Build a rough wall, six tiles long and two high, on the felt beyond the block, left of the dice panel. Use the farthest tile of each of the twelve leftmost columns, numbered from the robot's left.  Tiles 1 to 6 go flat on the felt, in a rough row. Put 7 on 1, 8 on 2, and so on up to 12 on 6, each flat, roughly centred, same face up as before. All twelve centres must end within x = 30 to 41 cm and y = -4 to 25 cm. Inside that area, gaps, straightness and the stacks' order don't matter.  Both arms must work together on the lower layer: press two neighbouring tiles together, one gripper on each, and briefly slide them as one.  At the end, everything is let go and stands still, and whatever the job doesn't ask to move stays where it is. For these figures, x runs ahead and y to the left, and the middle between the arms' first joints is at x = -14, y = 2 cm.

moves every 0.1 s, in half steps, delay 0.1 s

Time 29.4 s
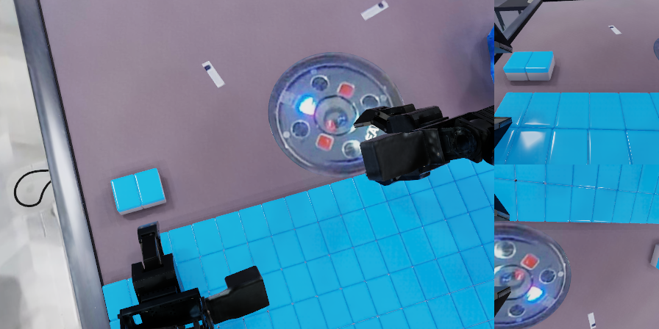C570 R545710333452585523476462589065e629626271 L466717299481568570519573435066e437652199

R605498512503506492500 L494502498
R589500513503506492500 L494502498
R554502508502504494500 L496500500
R528502506
R512502505
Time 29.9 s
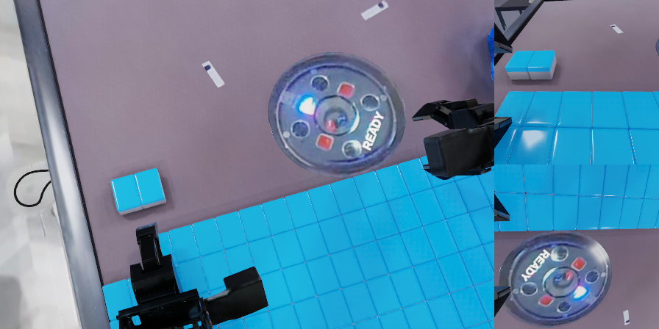C570 R563709335456586527477461589065e638618267 L466717298480568570519573434066e437652199

R512500505
R512500505
R508500505
R506500502
R504500502
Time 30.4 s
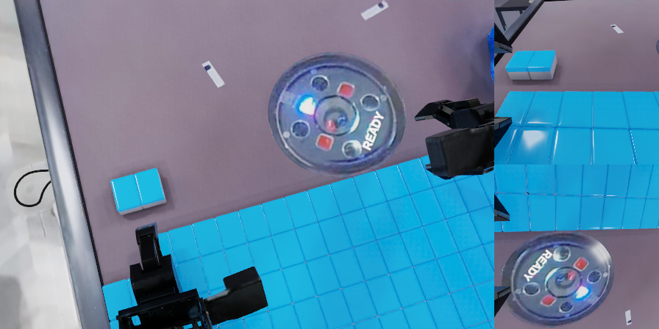C570 R564709335457586527477461589065e638617267 L465717298480568570519573434066e437652199

hold
hold
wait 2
L500508500500498500500
L500516500
L504512498
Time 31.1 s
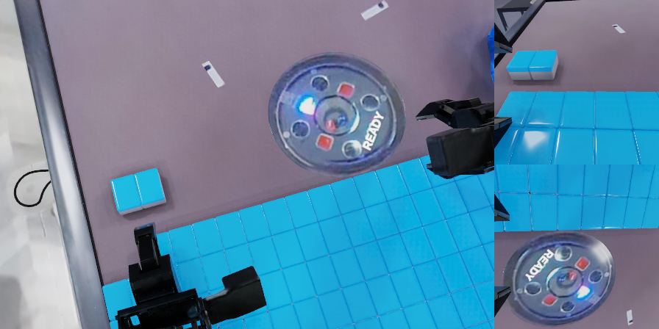C570 R564709335457586527477461589065e638617267 L465718299479568570519573435066e438652199

L506508498
L506510500
L506508502
L504506502
L501506510
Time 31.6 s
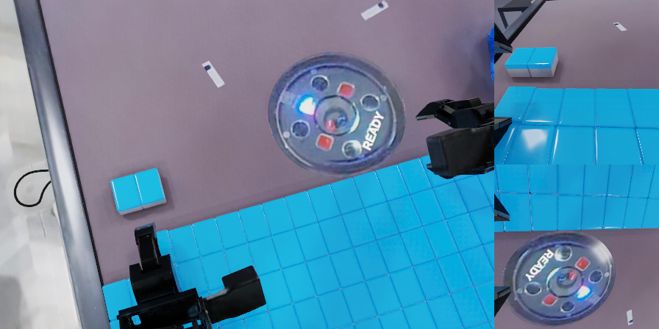C570 R564709335457586527477461589065e638617267 L464719299479568571519574435066e439653199

L501506516
L501502516
L501504514494500496500
L501506516486500493500
L496502522484502493500
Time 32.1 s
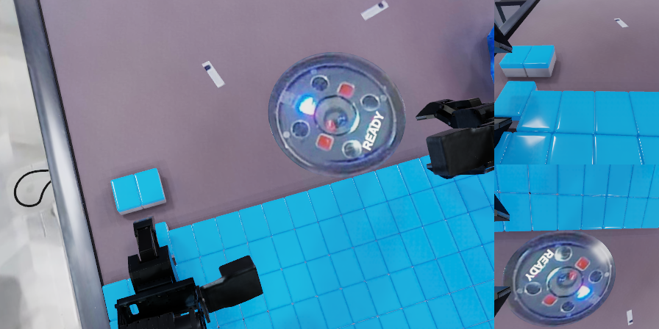C570 R564709335457586527477461589065e638617267 L464721301480570569520572433066e439653202

L499498520490502495500
L499498510479502488500
L504502500461502481500
L499492510461504481500
L501492512461504481500
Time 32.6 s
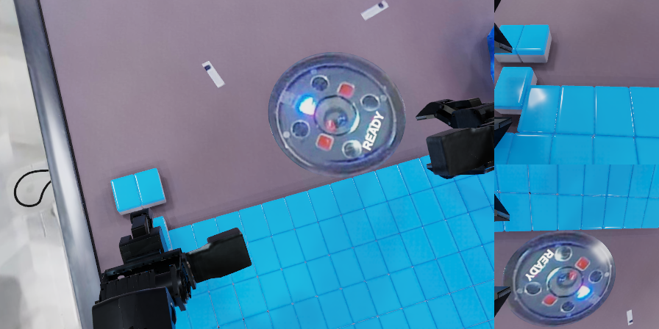C570 R564709335457586527477461589065e638617267 L464723302488586550526551418066e435651210

L497498510461502481500
L497500512463502481500
L499504512461502481500
L501506512461504481500
L499502514481502491500
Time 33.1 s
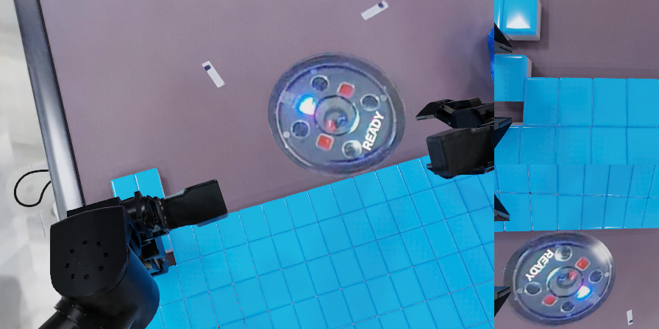C570 R564709335457586527477461589065e638617267 L464725301509599509529506405066e431646224

L499496514
L508498503
L506500500
L506500498
L506500498
L506500500
L504500498
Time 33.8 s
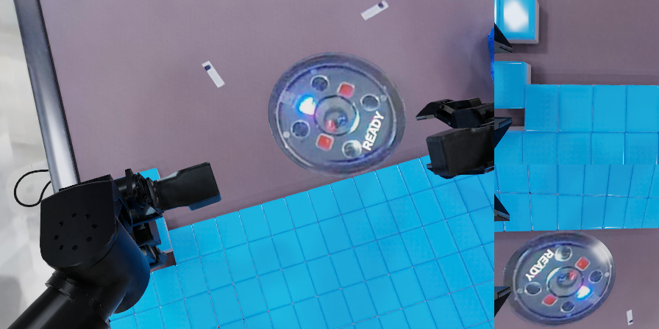C570 R564709335457586527477461589065e638617267 L464725303511599504529501404066e432645228

L502500498
hold
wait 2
L500510500
L498518500498502500500
L500520500
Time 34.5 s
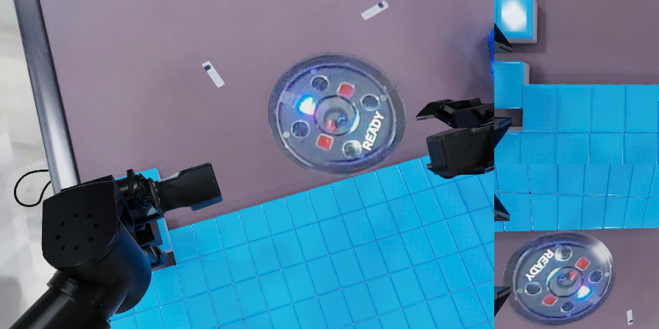C570 R564709335457586527477461589065e638617267 L464726303511599504529501404066e432645228

L500512502
L502510504
L502514502
L502508502500500500472
L502502500500500498472
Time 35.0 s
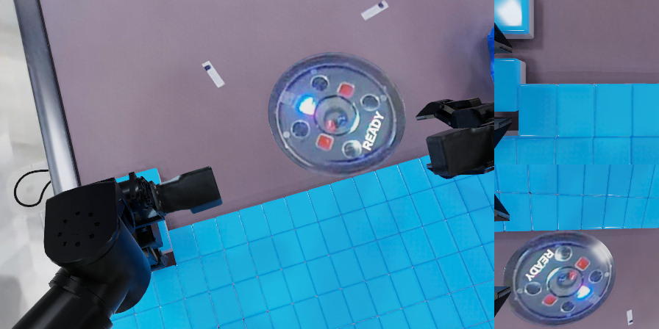C570 R564709335457586527477461589065e638617267 L464729303511599503528500404061e433646229

L502500500500500498482
L500500500500500500488
L500500500500500500488
L500500502500500500488
L498492500
L496484500
L496488502
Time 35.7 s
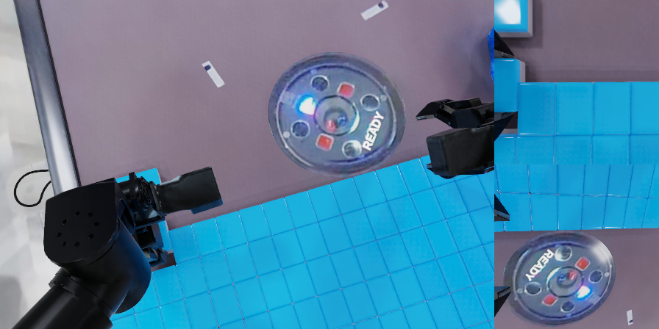C570 R564709335457586527477461589065e638617267 L464729303512599503528499404051e433646229

L496494504
L496498504
L496498504
L496498504
L496498504
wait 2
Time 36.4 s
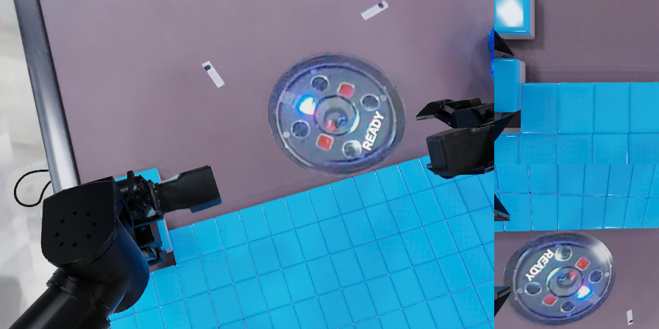C570 R564709335457586527477461589065e638617267 L464728303512599503528500404051e433645229

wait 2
L500456500
L500412500
L514432531
L522474556
L532498577
L537502593
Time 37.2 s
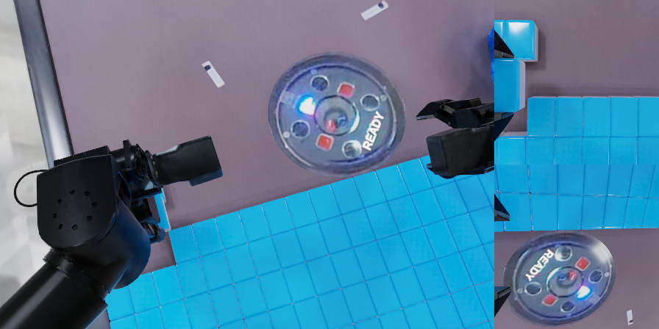C570 R564709335457586527477461589065e638617267 L465716310511599503529500404051e432642234

L534512585
L527520568
L516536533
L507544509
L500548494
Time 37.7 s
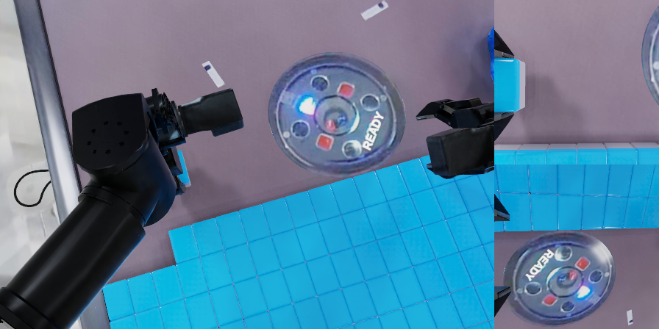C570 R564709335457586527477461589065e638617267 L471720327511599504528501404051e445640248

L503546492
L502530494
L504516496
L506506500
L508502499
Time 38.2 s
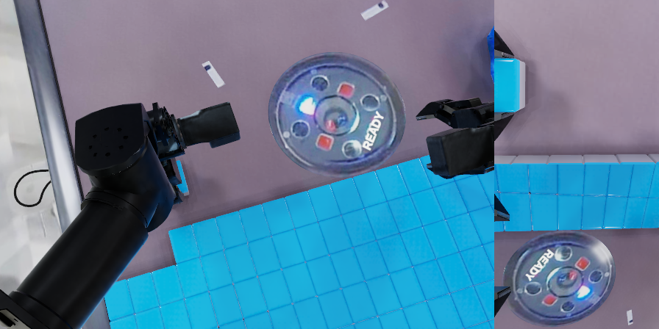C570 R564709335457586527477461589065e638617267 L469729326511599503529500404051e448641249

L508500499
L506500498
L506500498
L506500498
L506502498
L504502498
hold
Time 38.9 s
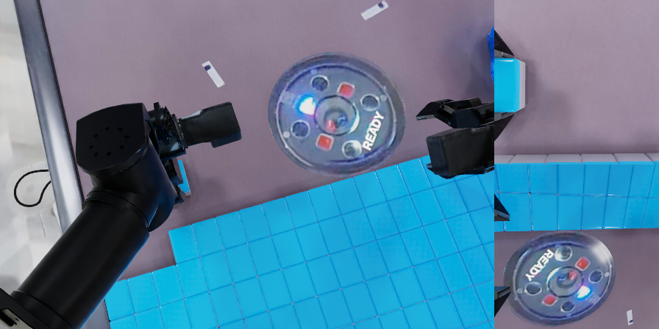C570 R564709335457586527477461589065e638617267 L470729326511599503528500404051e448641249

hold
hold
L500500500500500500516
L500500500500500500516
L500500500500500500512
hold
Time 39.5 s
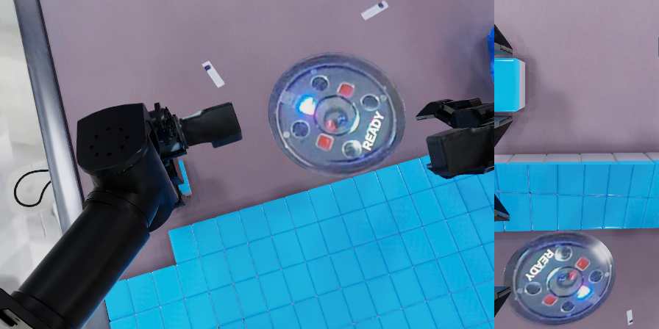C570 R564709335457586527477461589065e638617267 L470729326512599503528500404064e448642249

hold
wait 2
L500488502518498507500
L498476504535498517500
L506470472539498517500
L510468449539498517500
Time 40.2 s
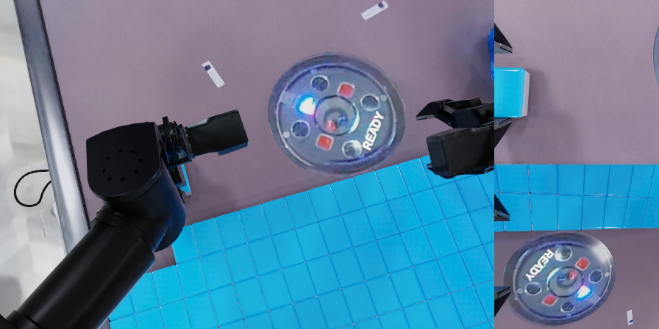C570 R564709335457586527477461589065e638617267 L469725327503598521529519406065e445645242

L515472427537500517500
L520476415537500515500
L521486409537500515500
L519494407535498517500
L516504419533498516500
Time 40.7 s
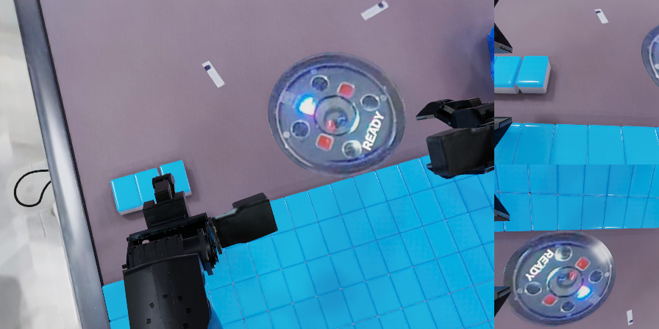C570 R564709335457586527477461589065e638617267 L472716311486581557525558423065e440652218

L515508435535500517500
L507510458517498509500
L506514476
hold
hold
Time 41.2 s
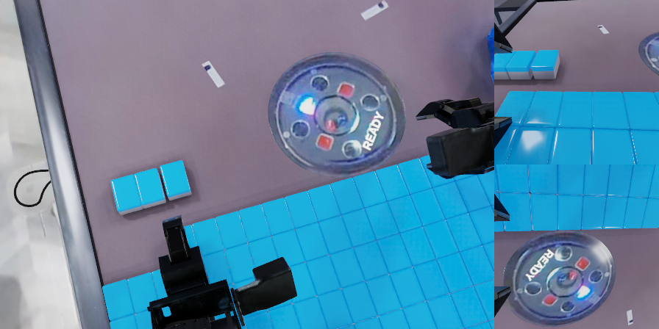C570 R564709335457586527477461589065e638617267 L474717301479568570520573435065e444655204

hold
L498506500
L500512498
L502514498
L500512500
L498508504
L498508504
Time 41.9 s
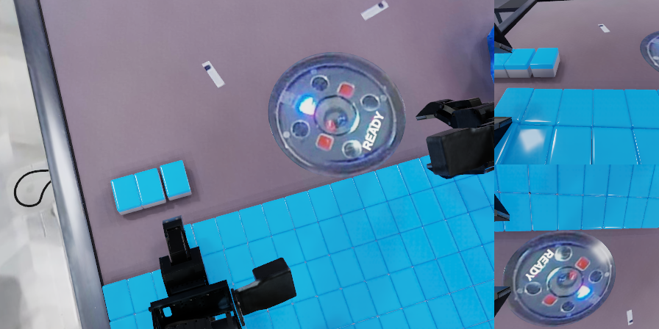C570 R564709335457586527477461589065e638617267 L474719302479567571520574436065e445655204

L497508508
L495508512
L495506512
L495508512492502495500
L495508516484502493500
